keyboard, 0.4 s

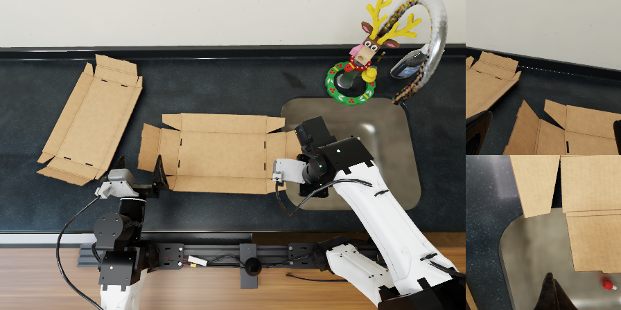R 187 671 109, 1 100 -1, 6 1 100, 0. L -240 612 152, 3 8 100, 100 -7 -3, 96. Camera 780, -1 96 26, 100 1 0

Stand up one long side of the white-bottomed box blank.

R> a1 f28
